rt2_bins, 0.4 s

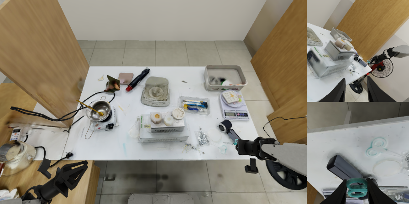R 368 -376 99, 29 -4 -96, 14 99 0, 28. L 262 315 250, 60 -80 7, -64 -42 64, 29. Base. Head 0 58. Camera 160 59 856, 53 0 -85, -1 -100 0

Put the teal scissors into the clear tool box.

0 167 151 135 128 129 124 205 128 128 128 128 128 128 171 128 128 128 128 128
